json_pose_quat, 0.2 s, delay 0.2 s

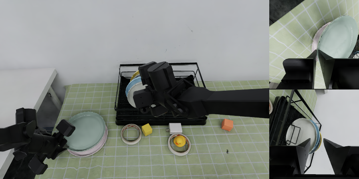R 445 6 216, 80 30 -51, 46 22 86, 36. L 293 335 61, 28 -24 -93, 71 -60 37, 3. Camera 27 56 663, 67 -1 -74, -6 -100 -4
{"right": {"position": [0.445, 0.006, 0.216], "rotation": [0.289, 0.480, 0.725, 0.400], "gripper": 0.036}, "left": {"position": [0.293, 0.335, 0.061], "rotation": [0.169, 0.892, 0.411, 0.078], "gripper": 0.003}}

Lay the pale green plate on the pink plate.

{"right": {"position": [0.476, 0.017, 0.197], "rotation": [0.286, 0.482, 0.726, 0.398]}, "left": {"position": [0.291, 0.335, 0.043], "rotation": [0.171, 0.902, 0.387, 0.080], "gripper": 0.000}}
